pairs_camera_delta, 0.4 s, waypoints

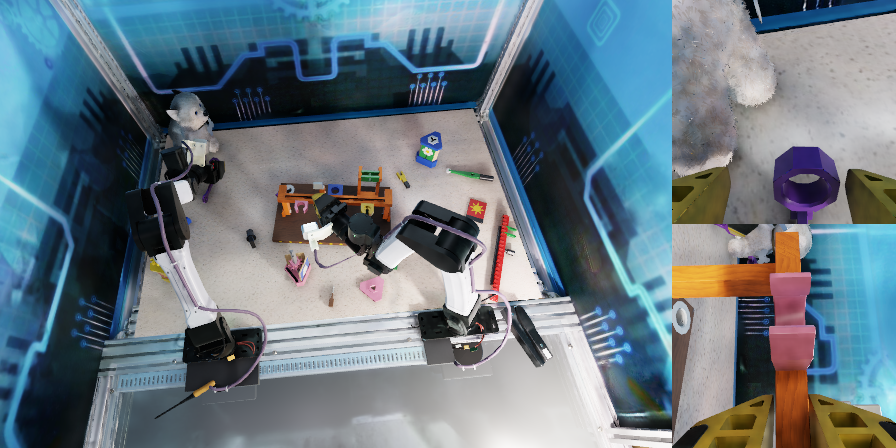R -52 -65 979, -67 -65 36, -2 -47 -88, 14. L -405 -195 1168, 13 -48 87, 99 12 -8, 56. Camera 982, -2 -47 -89

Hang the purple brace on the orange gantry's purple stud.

R: position x=+0 y=+0 z=+0 grip=-14 | L: position x=+6 y=+1 z=+10 rotation rx=-1.2 ry=+0.0 rz=-0.1 grip=+1
